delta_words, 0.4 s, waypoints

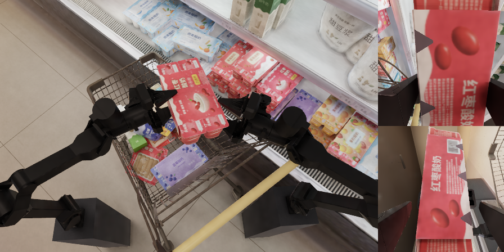R 85 652 365, -92 -4 40, -6 100 -5, 86. L -38 648 395, 91 -7 42, -8 -100 0, 63. Camera 1206, 0 90 44, 100 0 0

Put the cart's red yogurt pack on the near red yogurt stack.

R left 24 up 1 away 11 tipnear 1 L right 0 close 40
